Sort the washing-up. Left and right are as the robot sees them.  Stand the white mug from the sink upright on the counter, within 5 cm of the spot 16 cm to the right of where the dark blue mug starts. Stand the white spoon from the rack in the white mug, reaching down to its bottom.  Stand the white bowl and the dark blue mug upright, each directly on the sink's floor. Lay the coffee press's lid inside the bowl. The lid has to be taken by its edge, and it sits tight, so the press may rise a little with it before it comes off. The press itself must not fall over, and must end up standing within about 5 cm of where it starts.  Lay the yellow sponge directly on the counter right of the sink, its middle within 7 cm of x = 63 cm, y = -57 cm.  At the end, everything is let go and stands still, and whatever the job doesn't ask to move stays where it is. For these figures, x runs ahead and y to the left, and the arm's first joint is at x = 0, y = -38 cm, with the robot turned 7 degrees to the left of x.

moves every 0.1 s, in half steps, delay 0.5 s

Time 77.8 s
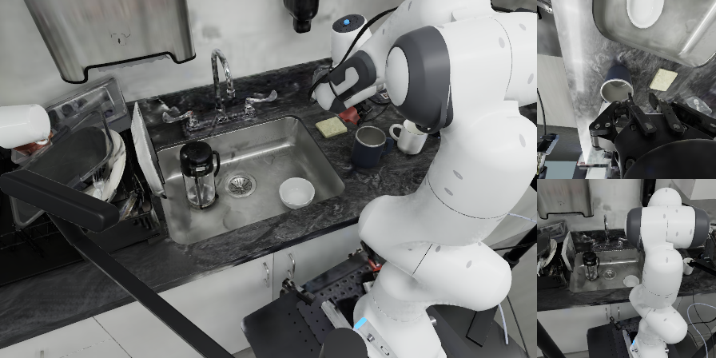C549 R563679464526595519440500580043e562560349

R511496490
R506498493
hold
hold
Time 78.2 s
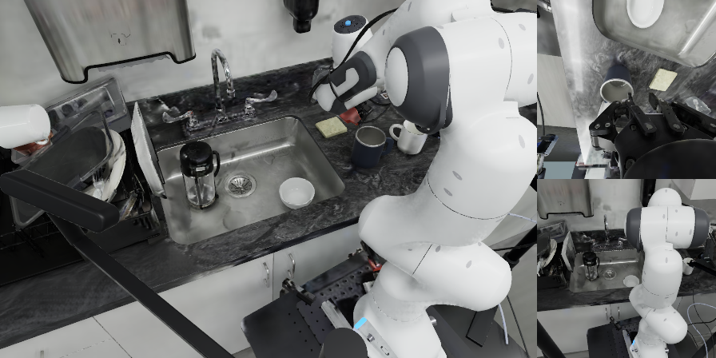C549 R563678464526594520440500580043e562560348

R497502503
R495502503
R495502503
R495502503
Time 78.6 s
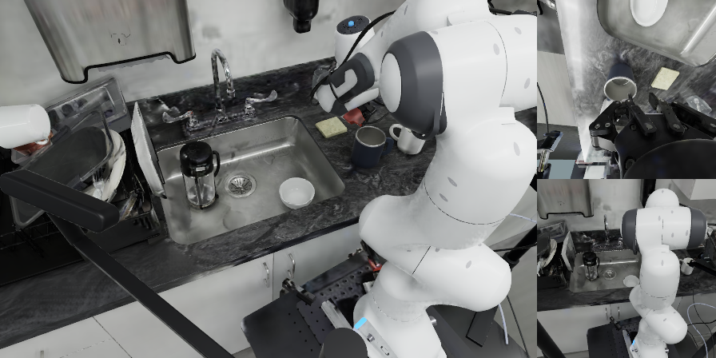C549 R565677463527594521439500579043e560560346

R495502503
R495502503
R495502503
R495502503
R497502503
R497502503
R497502503
R497502503
R497502503
R497502503
R502520507
R510538509
R515554512
R521566516
R517564515
R512558516
R509546515
R510538517
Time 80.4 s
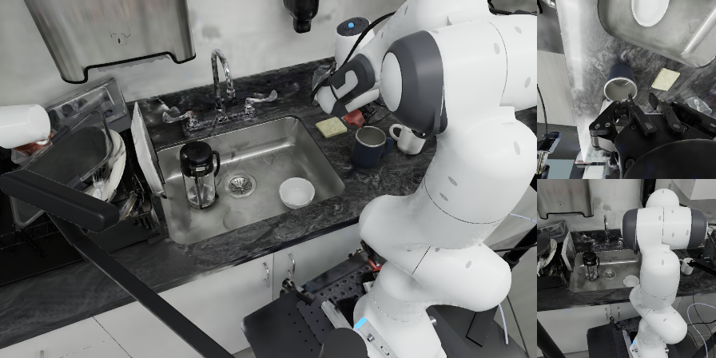C549 R566680463527594521438501578043e562560348

R509524515502504499488
R507514512502504499488
R506506510504504499489
R506502508
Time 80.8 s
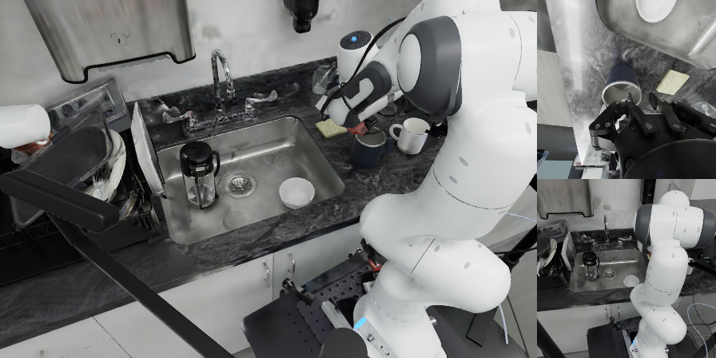C549 R568689464526594520438501578043e569562355

R509500506
R509502506
R507502504
R503502503
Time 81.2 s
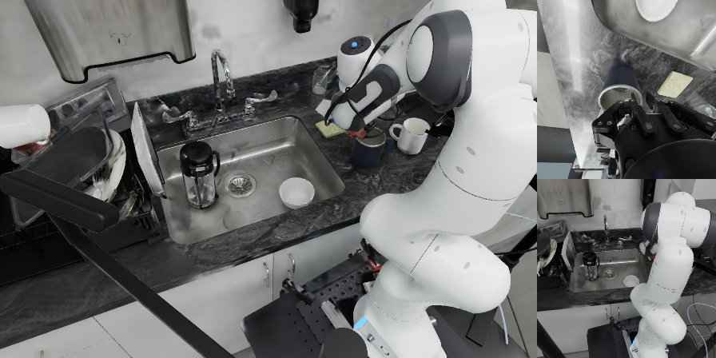C549 R568691465525595519438501578031e572563358

hold
hold
hold
hold
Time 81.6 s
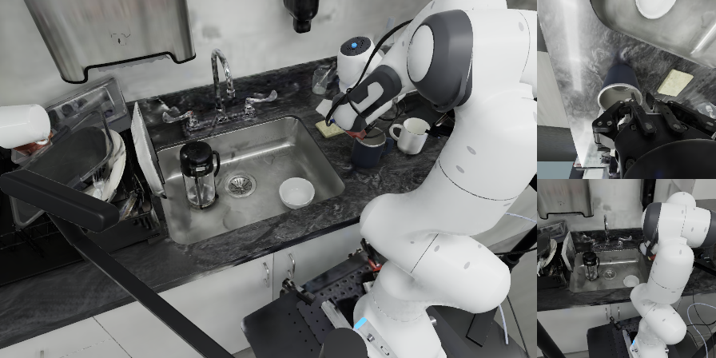C549 R569691465526594521439500579031e572563359

R498500501498498500470
R498500501498498500470
R498500500498498500471
R500500498498500500488
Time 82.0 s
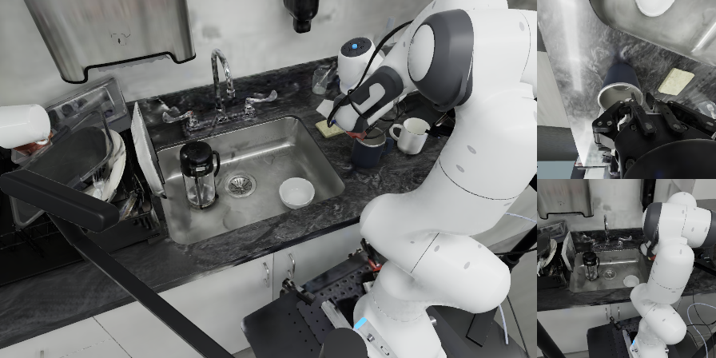C549 R569691466527594521439500579031e573563359

R500500498498500500494
R500500498498500500494
R500500498498500500494
hold
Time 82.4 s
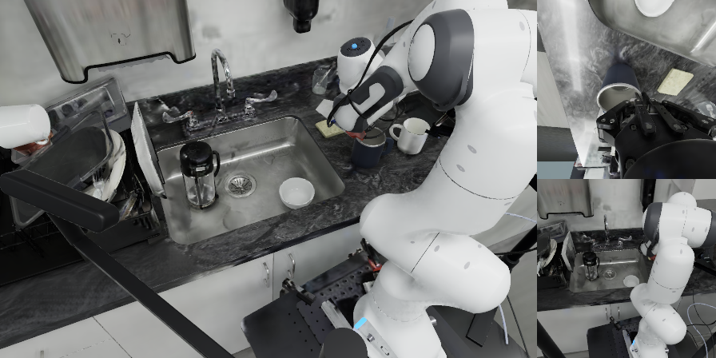C549 R569691466526594521439499579007e573563359

hold
hold
hold
hold
hold
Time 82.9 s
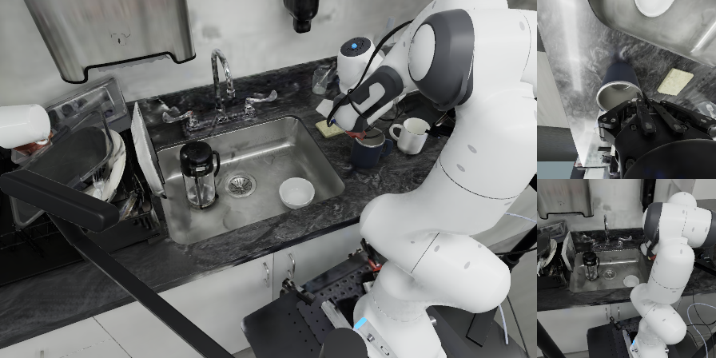C549 R569692466526594521439500579007e573563359

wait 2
R500480500
R497460503
R488448505500498500494
R482436508501496496494
R452436510498490491494
R427440512495484488494
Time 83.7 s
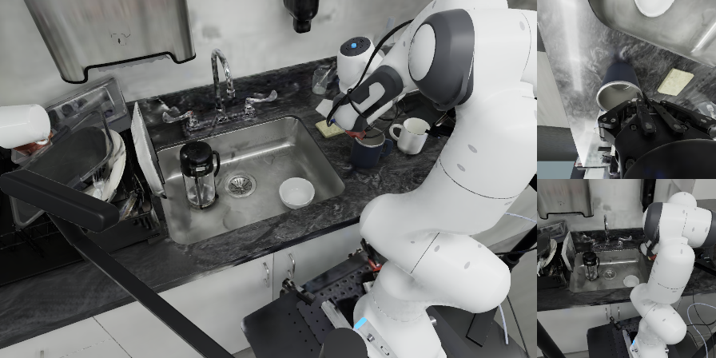C549 R569692466526594520439500579007e573563359

R386450516488474491494
R358460521483466494494
R339478531482458497494
R329494538481454503494
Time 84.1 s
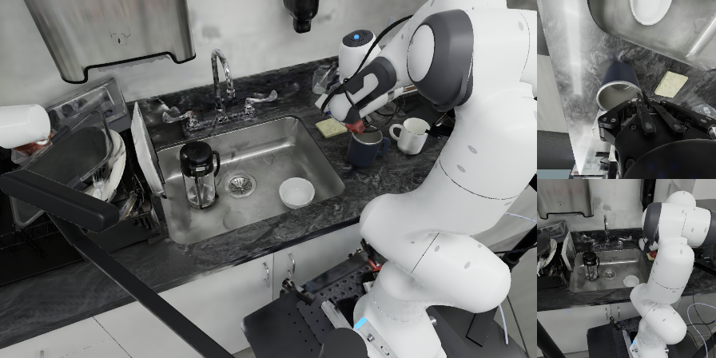C549 R566689466522596517438501578007e572563359

R331514547486454507494
R336530553490454508494
R343548555498458510494
R348558554504462509494
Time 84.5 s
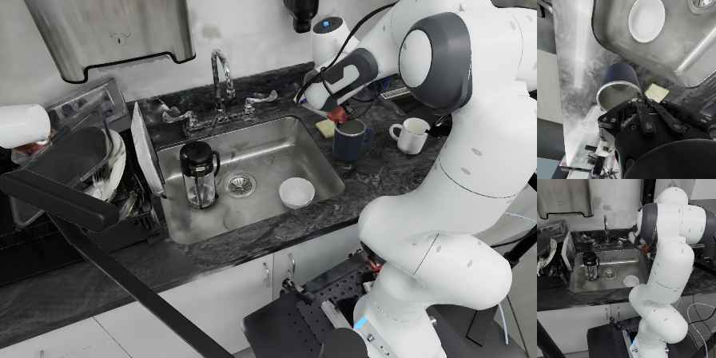C549 R545683466526596512426512567007e570564363

R372574549512468509494
R389584548518476509494
R417600543524482510494
R437610537528486511494
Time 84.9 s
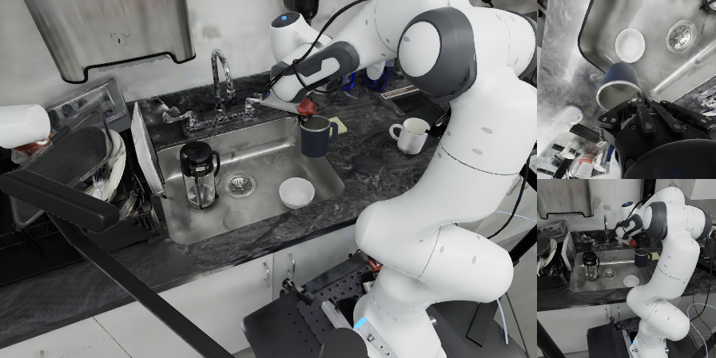C549 R522686469521597510414514548007e571569374

R459606533526492511494
R471600525524494510494
R480578522520496509494
R482558522518498509494
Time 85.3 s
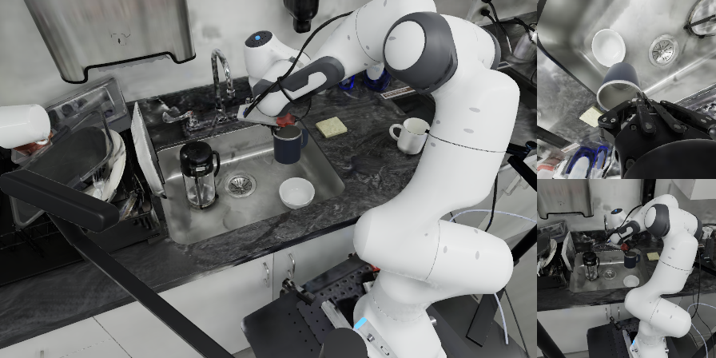C549 R501702473515597517405509530006e569581390

R482532522514500508494
R479516524513502507494
R480504522513502507494
R485512517511502507494
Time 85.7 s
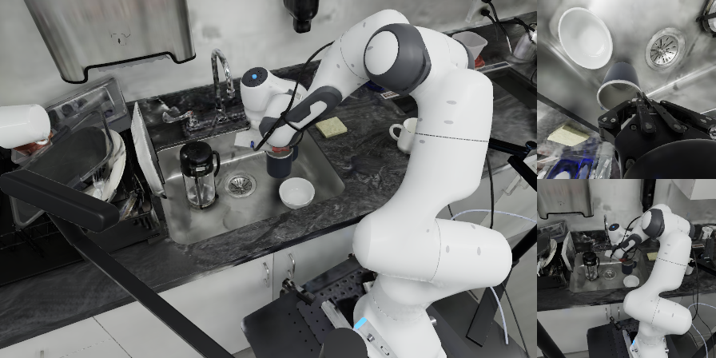C549 R498720474512596525404505526006e566589397

R486510513508502508494
R489510512506502508494
R489510512504502509494
R489510510504502509494
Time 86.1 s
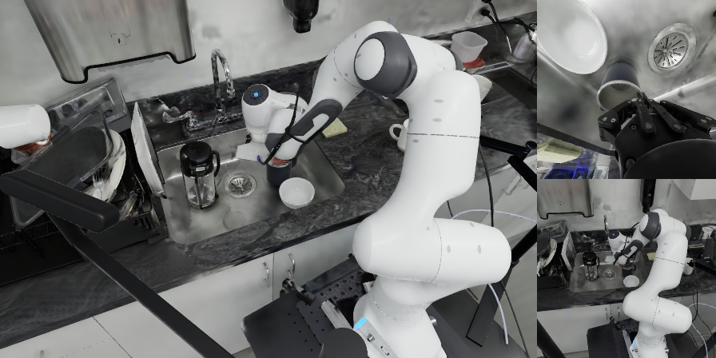C549 R497729475511595529403504525007e563594401

R489510510504502509494
R489510510504502509494
R490510508502502507494
R490510506502502507494
